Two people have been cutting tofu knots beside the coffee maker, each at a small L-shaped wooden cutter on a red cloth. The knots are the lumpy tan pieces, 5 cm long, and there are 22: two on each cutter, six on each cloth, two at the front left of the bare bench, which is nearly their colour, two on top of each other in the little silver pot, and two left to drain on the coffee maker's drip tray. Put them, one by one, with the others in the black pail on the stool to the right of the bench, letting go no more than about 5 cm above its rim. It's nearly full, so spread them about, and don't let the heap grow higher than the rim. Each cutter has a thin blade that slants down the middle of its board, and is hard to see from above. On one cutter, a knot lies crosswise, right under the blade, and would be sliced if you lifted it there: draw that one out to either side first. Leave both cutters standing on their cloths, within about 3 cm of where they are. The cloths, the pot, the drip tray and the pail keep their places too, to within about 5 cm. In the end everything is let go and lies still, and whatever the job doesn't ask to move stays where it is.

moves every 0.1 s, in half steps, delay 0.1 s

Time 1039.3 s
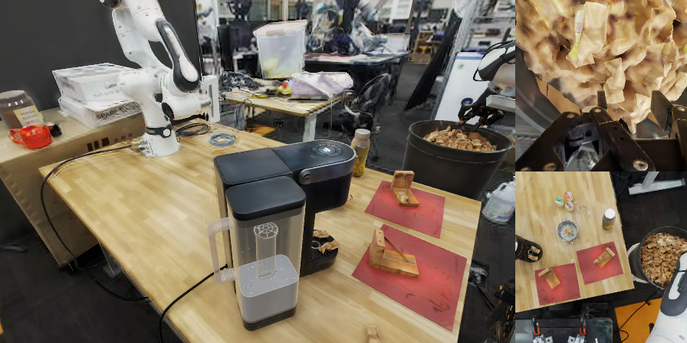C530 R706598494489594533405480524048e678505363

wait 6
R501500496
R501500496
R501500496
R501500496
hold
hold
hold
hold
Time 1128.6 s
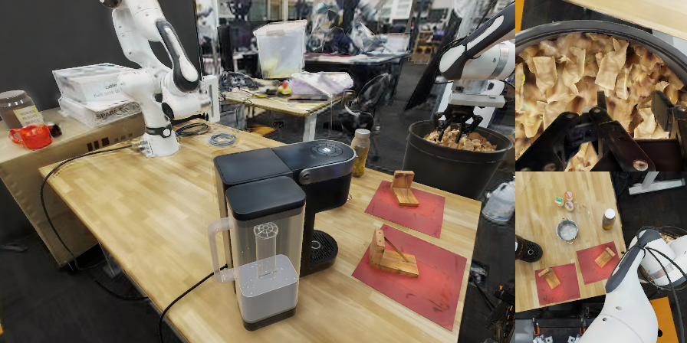C530 R671598465500600500408500539049e652487356

R499502496
R499502496
R499502496
hold
hold
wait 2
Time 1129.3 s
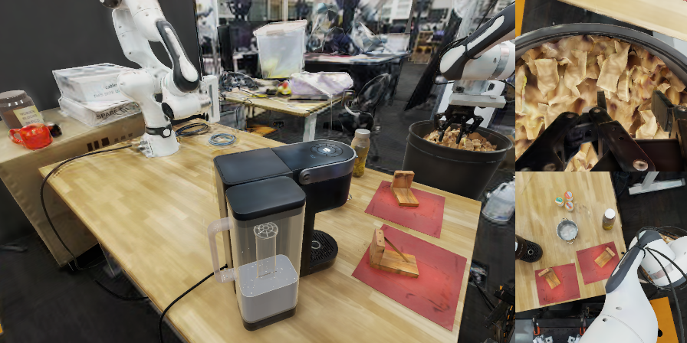C530 R671598465500600499408500540049e652486355

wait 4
R499478494502498500500
R495456487502496500500
R488426470502490502500
R483404455500484502500
R461408418498474502500
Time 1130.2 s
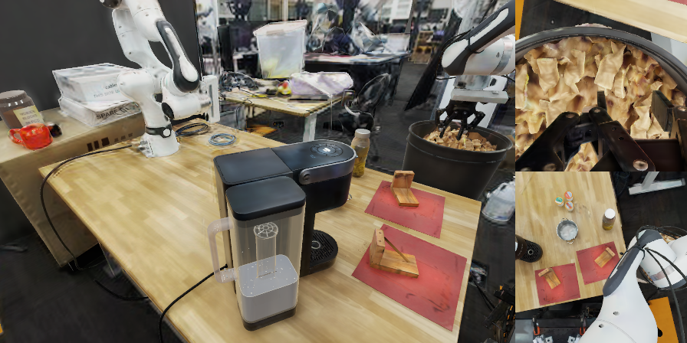C530 R670591463499600501407499538049e651481351

R441418390496468503500
R413448361497460505500
R395472344499454506500
R383494338501448506500
R382508338506444507500
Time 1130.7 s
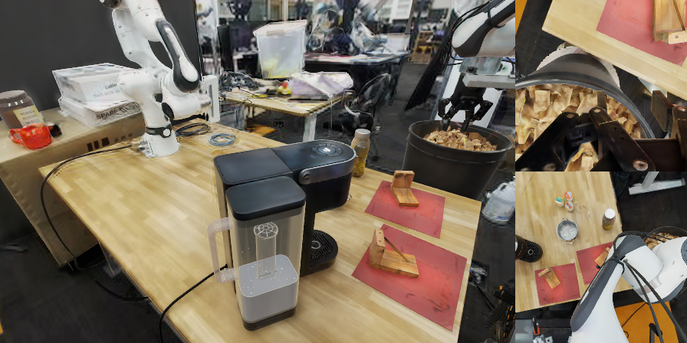C530 R654581442496600498402496517049e651467335

R382514342507440507500
R385516348510438508500
R389518353512434508500
R392518359514432507500
R391518363514430509500
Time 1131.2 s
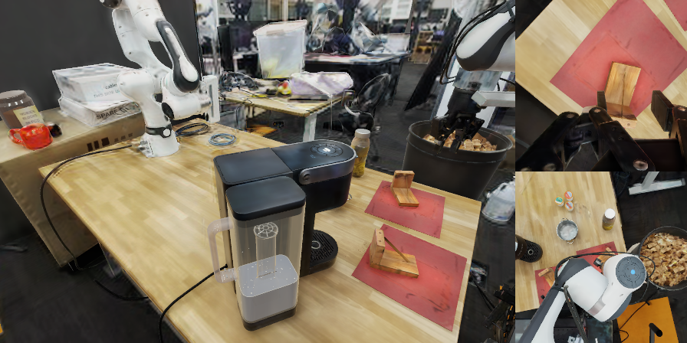C530 R628588410491600497404490475049e651457316

R389518367515430511500
R386518372517430513500
R385518374517430513500
R383520377517430513500
R381520377517430515500
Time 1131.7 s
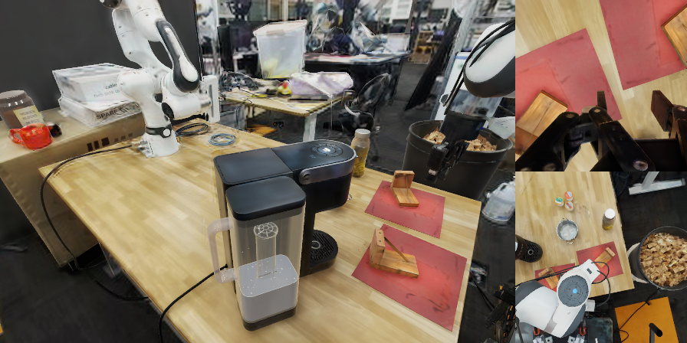C530 R607594383486599497425487435049e651453304

R380520381519430514500
R378522384519430514500
R378522384521432514500
R377522384519432514500
R374524383521434514500
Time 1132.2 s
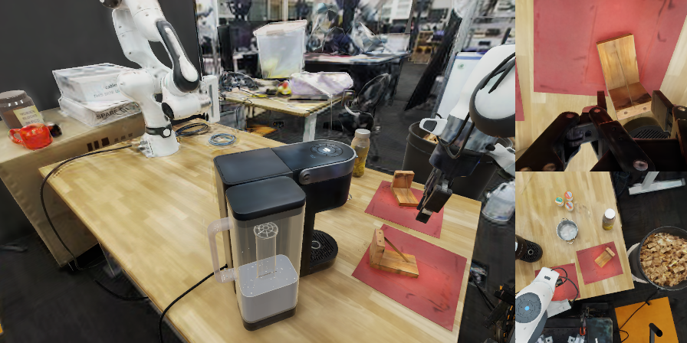C530 R587600359480598497456489411049e648453299

R373526385521436512500
R369532386520440510500
R366540384518442511500
R362546383516446509500
R356550384516450509500
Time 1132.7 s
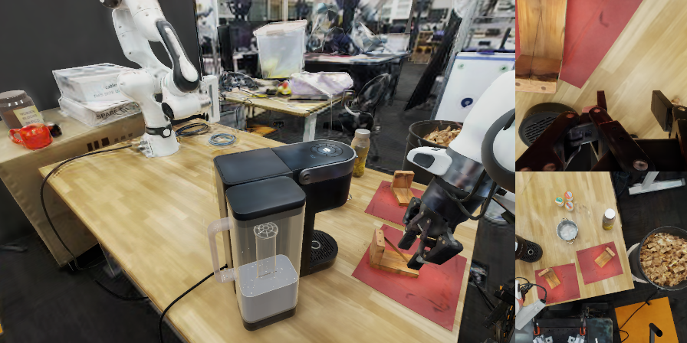C530 R568605333475597499493498400049e639455296

R346560386514454509500
R342568385512458510500
R351582400508466509500
R362592416506474507500
R387592447503484505500e366594566
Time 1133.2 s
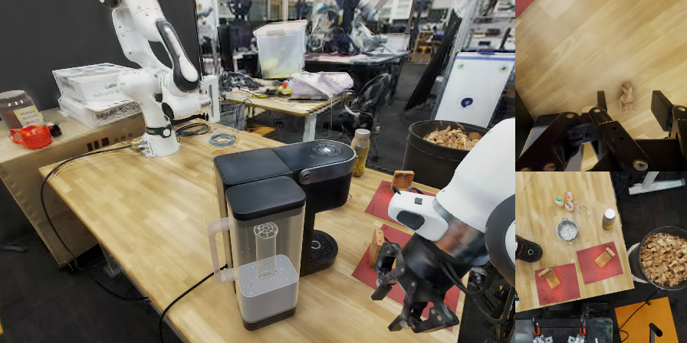C530 R549614311471596501520507402049e622461299

R406586470501490504500
R428562488499494504500
R440538498
R449518500499498506500
R453506501499500506500
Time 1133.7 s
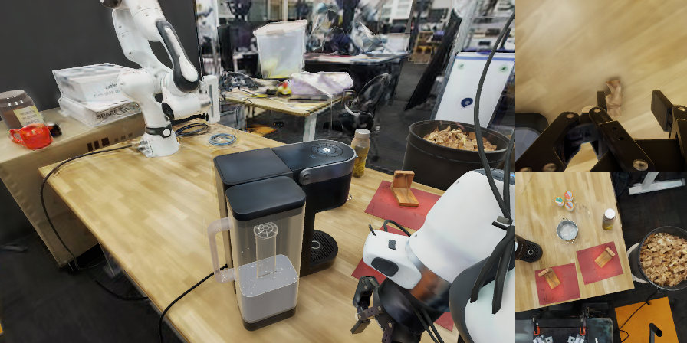C530 R543624307472596500525507403049e609470305

R456500503499500506500
R458500502497500507500
R464502501
R476506501
R490508502
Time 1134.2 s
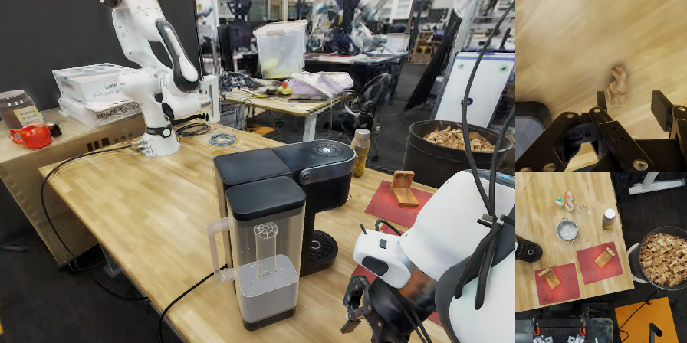C530 R537624307469595500524507403049e608472306

R498506500
hold
hold
R502496498
R502496500
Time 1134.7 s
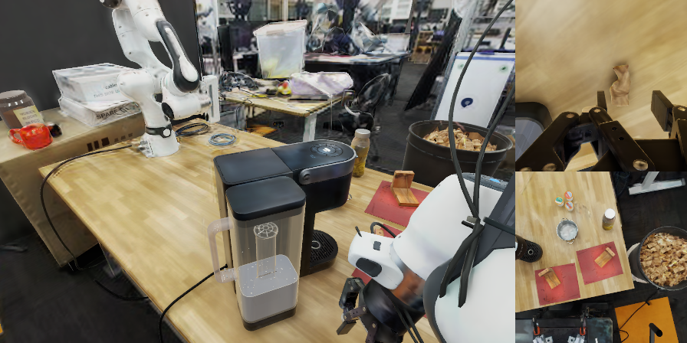C530 R537625307469595499524507403049e607473308

R502496502
R504496501
R504496501
R504496501
R504496501
R504496501
R504496501
R504496499
R504496499
R504496499
R504496499
R504498499
R502498498
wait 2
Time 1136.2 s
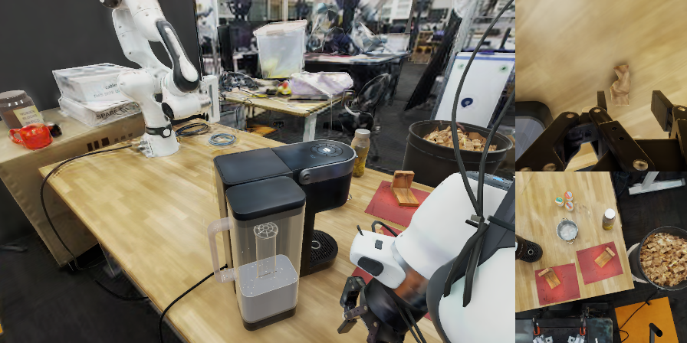C530 R537624308469595500525508403049e607473308

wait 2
R493524497500498498500
R485548497
R481562498
R478574500
R476564505
R477550509
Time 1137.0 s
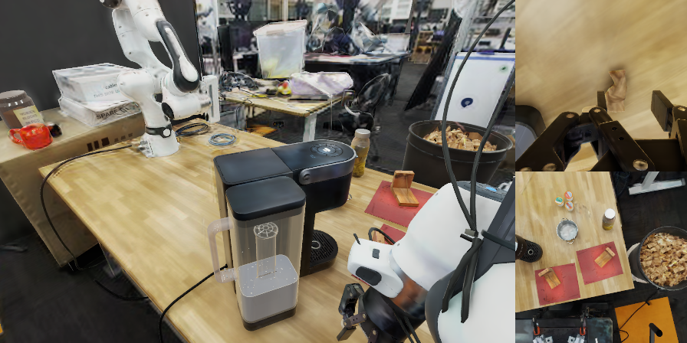C530 R537630306471596499528507404049e604476310

R480534510
R480524510
R482518510
R484518509
R487518507502502502460
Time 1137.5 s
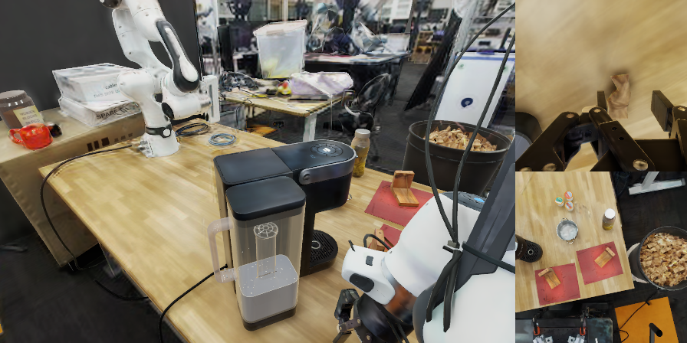C530 R535632307470595499526507404047e601480312

R493516506502502500460
R496512503500500500460
R498506502500500500465
R500498502500498500474
R502496502500498500483
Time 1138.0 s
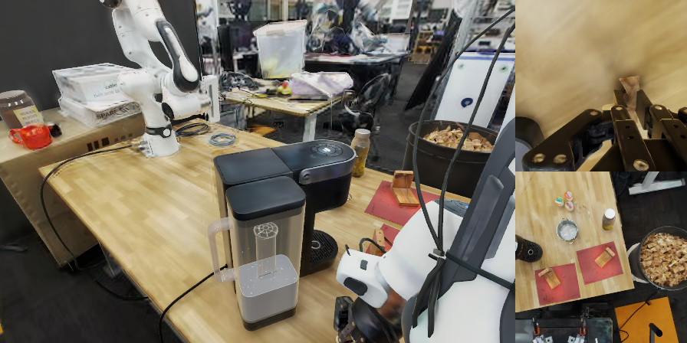C530 R534635307470595499525507403015e600482313

R502494502500498500485
R502494502500498500485
R502494500500498500485
R502496500
R502496500
R502496500
R502496500
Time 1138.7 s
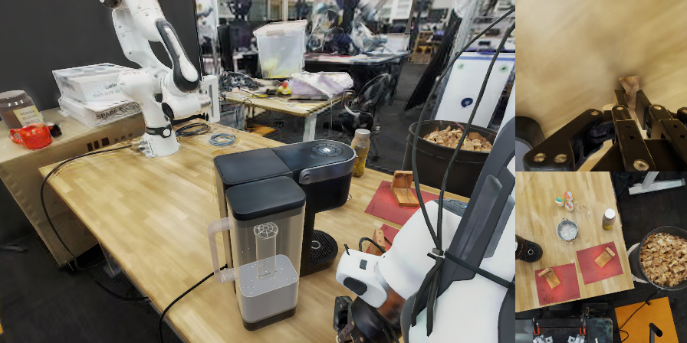C530 R534635308470595499526507404015e600482313

R510472500
R518450500500502500490
R542424518498508498490
R570404531495512497490
R601396563493520495490
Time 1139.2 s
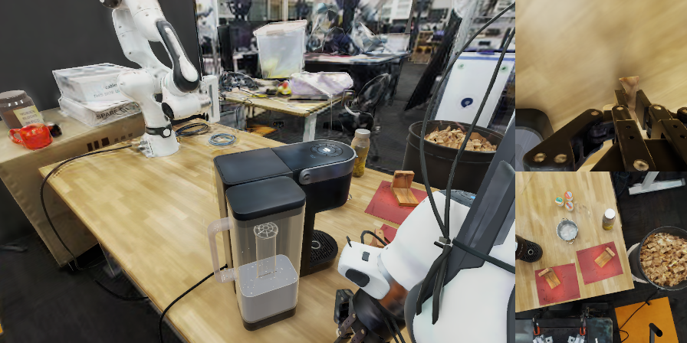C530 R537627311469595501523508403015e608475311

R625396591493528493490
R641402610490534492490
R646410615490540492490
R643416614488546492490
R638420609488548492490
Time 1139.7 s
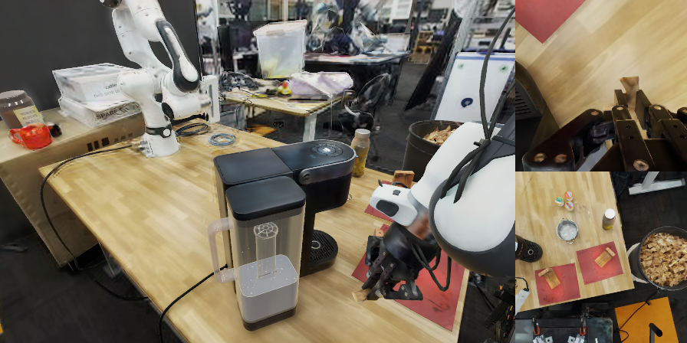C530 R556614333473596503506505400015e625461306

R636426607488552492490
R636430607489554494490
R634434609489558494490
R631436610491560494490
R627438613491562494490
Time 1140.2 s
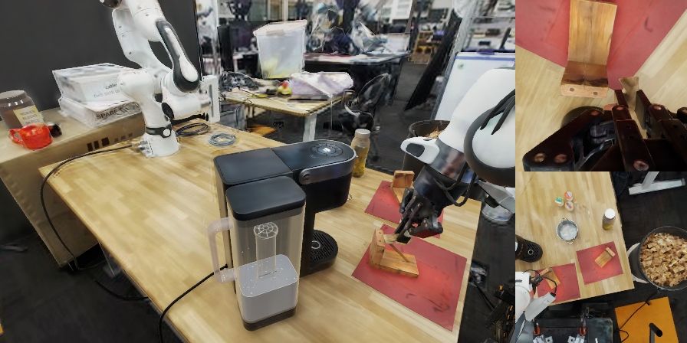C530 R581603358479598506475501403015e643454300

R623440616491564494490
R622442618493566495490
R617444623493568495490
R612446628493568497490
R609450633495570497490
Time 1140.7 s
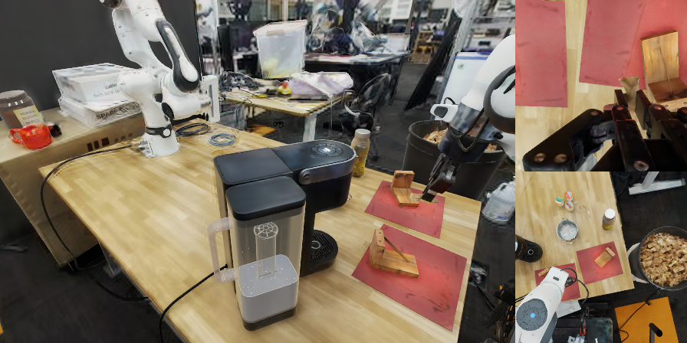C530 R605593381486598510440500420015e653452298

R607454637495570497490
R608460639495570497490
R608470641495568497490
R607478648495568497490
R608488652495568497490
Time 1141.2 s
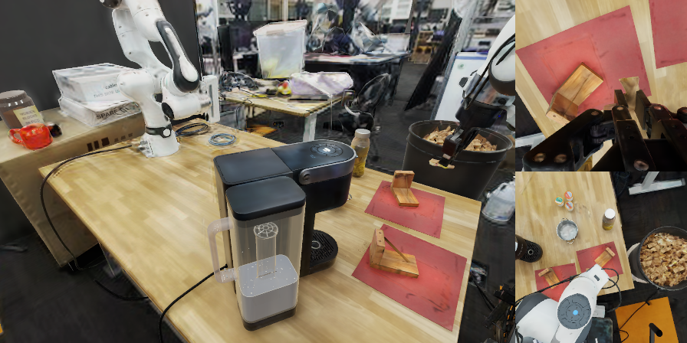C530 R628583406492598516413501451015e656453303

R609492653497568496490
R609500657498566498490
R609504657498564498490
R610510659500562500490
R612514661500560498490
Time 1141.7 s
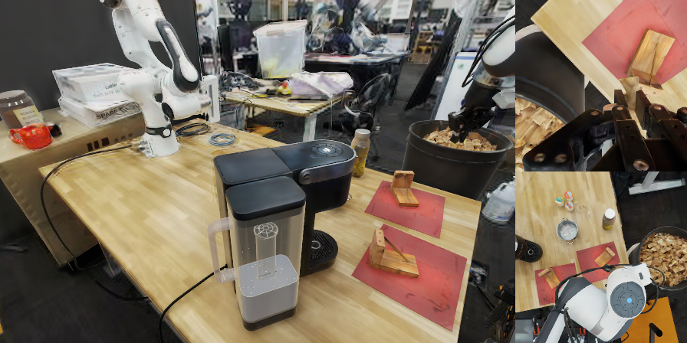C530 R651580431499598520401501488015e656457317

R611522663500558500490
R611528663500556500490
R607534666502552502490
R606540668503550504490
R603552667503546504490
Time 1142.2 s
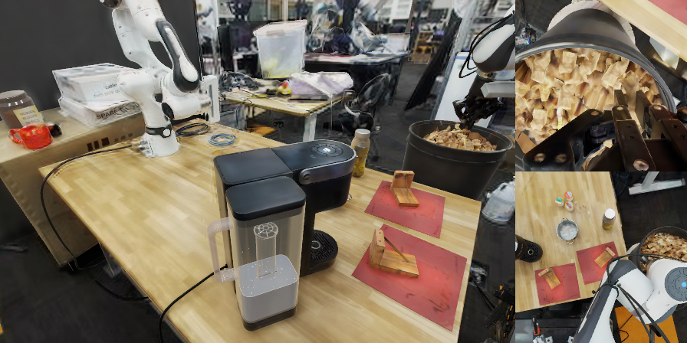C530 R675580457507597522402502519015e657467336

R601560667503542504490
R588574654501536504490
R573584640501530504490e532648618
R547584611501522504490e527630594
R524578587501516506490
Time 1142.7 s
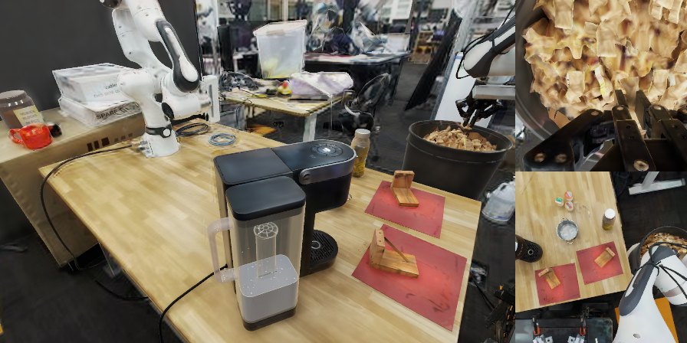C530 R695589479511597523408502538015e661484354

R502556559501512506533
R486536540499508506533
R477520525499506506532
R473512518499506506523
R474510511499506506515
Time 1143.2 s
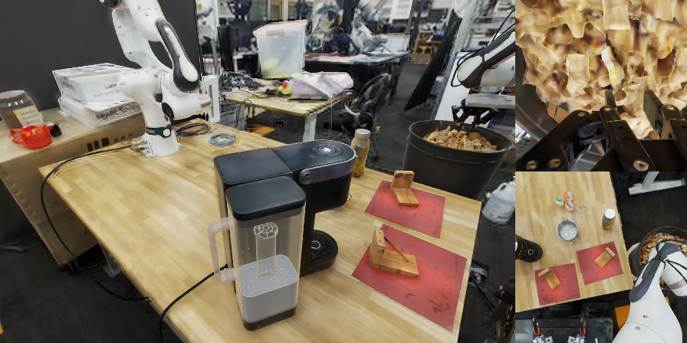C530 R698595485512596524409502541042e663494361

R475514509497506507506
R479514508497504507500
R487514507
R495508505
R500504502
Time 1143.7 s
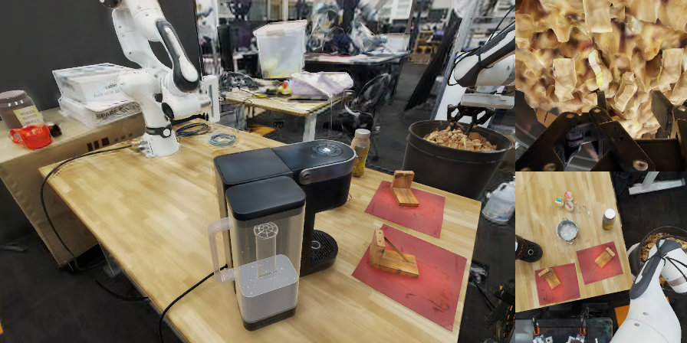C530 R695597486510597522410499543049e663495361

hold
R502496498
R502496498
R504496497
R503498495
R501498496
R501498496
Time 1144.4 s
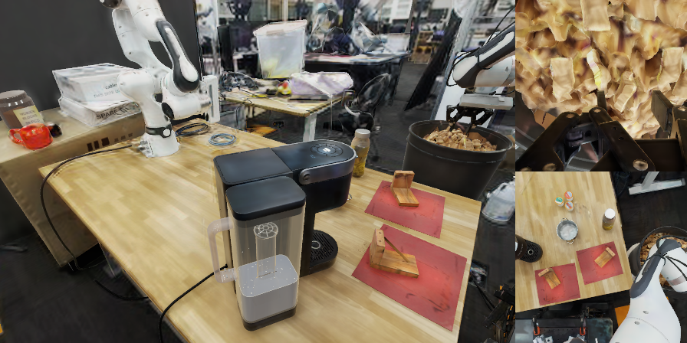C530 R695597487510597522410499543049e663496362

R499498496
R499498496
R499498496
R499498496
R499498496
R499498496
R499498496
R499498496
R499498496
R499498496
R499498496
R499500496
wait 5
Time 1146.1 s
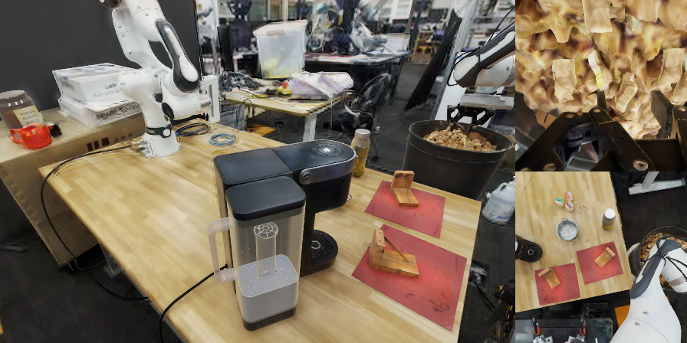C530 R695597486509597522410499543049e663495361

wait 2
R495474497
R494450491
R490412480
R488386470
R491390467
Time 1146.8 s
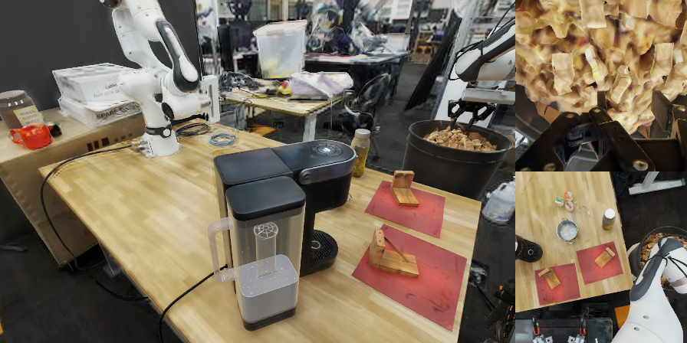C530 R693588486509597523410498543049e663491359

R495406466
R501444473
R506478480497500495500
R510500488499500494500
R511510494498500492500
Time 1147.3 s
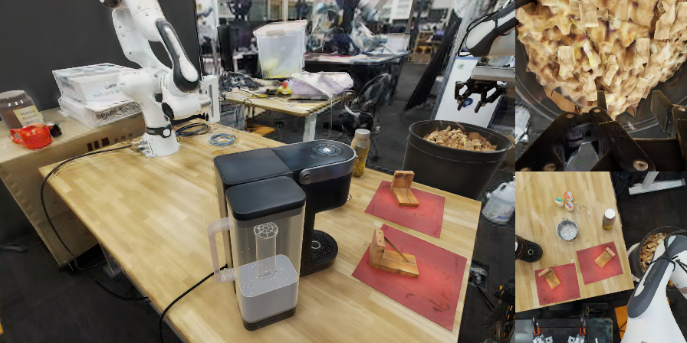C530 R691575482507597523410496543049e662483353

R512508498499500494500
R511502504501500494500
R509500506
R507500507
R504500507
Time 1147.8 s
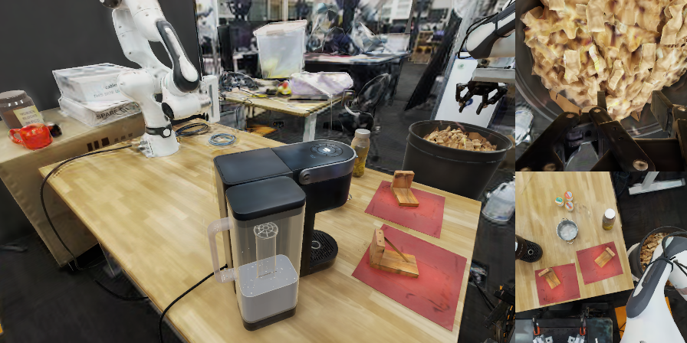C530 R693576481509597522409499542049e661483353

R502500508
R501502506
R501502504
R501504504
R500504502
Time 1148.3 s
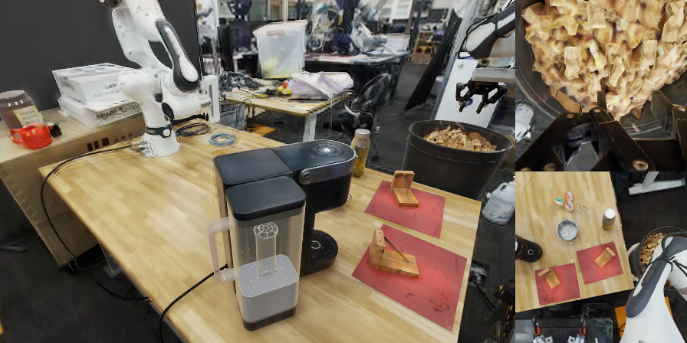C530 R693575481509597523409499542049e661483353

R500504502
R500504502
hold
hold
hold
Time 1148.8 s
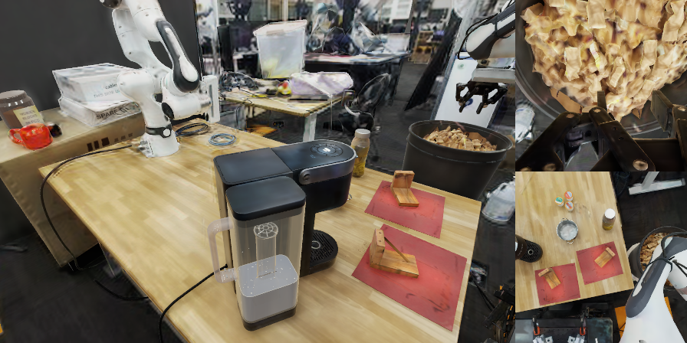C530 R693576481510597523410499543049e661483353

hold
hold
hold
hold
hold
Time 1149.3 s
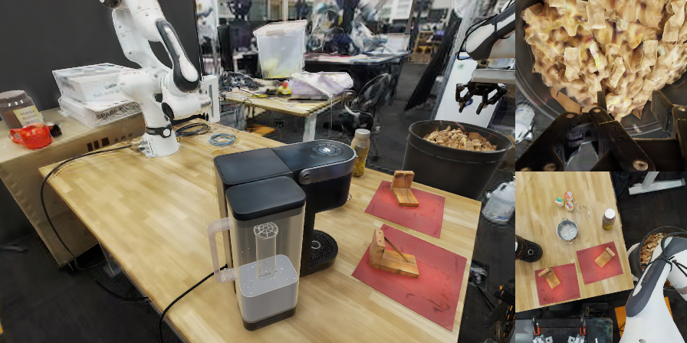C530 R693576481510597523410499543049e661483353

hold
hold
hold
hold
hold
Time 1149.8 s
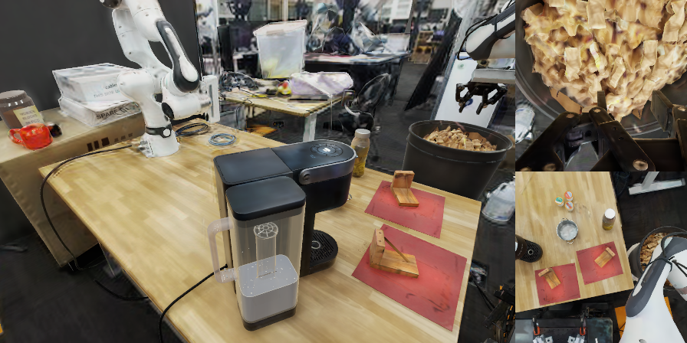C530 R693576481510597523410499543049e661483353

hold
hold
hold
hold
hold
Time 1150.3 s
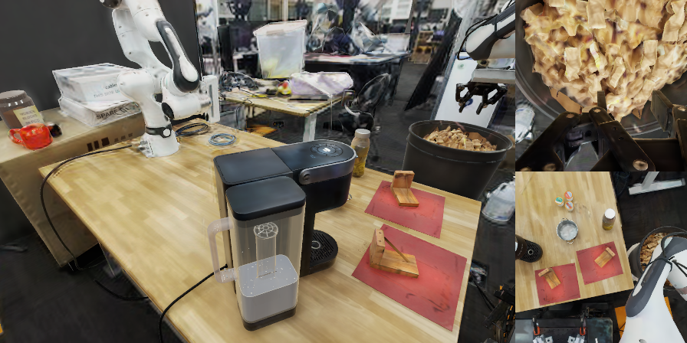C530 R693576481510597523410499543049e661483353

done
